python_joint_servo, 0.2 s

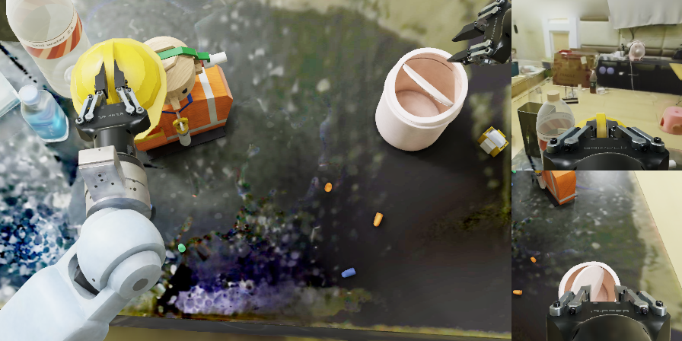R joints 10 31 -29 67 11 -29 -77, 598 -381 265, 27 35 -90, 89 -46 8, 33. L joints 22 -52 17 -119 -73 27 -64, 620 131 365, 95 -3 -30, -2 -100 2, 14. Camera 160 19 1231, 30 -6 -95, -19 -98 0
right.servo_j([0.172, 0.535, -0.510, 1.177, 0.198, -0.503, -1.342])
right.gripper.move(0.033)
left.servo_j([0.382, -0.906, 0.290, -2.073, -1.268, 0.477, -1.120])
left.gripper.move(0.014)

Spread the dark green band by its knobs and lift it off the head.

right.servo_j([0.112, 0.544, -0.506, 1.320, 0.245, -0.440, -1.201])
right.gripper.move(0.035)
left.servo_j([0.541, -0.551, 0.219, -2.194, -1.273, 0.291, -0.814])
left.gripper.move(0.000)
